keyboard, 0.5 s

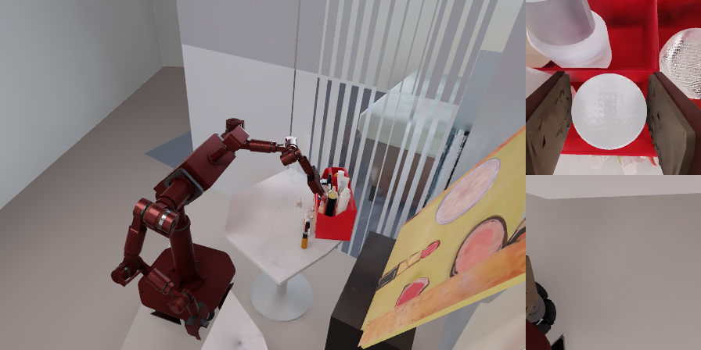R -310 1647 1001, 15 99 -4, -33 1 -94, 74. L 316 1117 1456, 49 87 -4, -10 1 -100, 32. Base. Camera 1321, 0 56 83, 100 0 0

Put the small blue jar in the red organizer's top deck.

L> a1 f12 x32
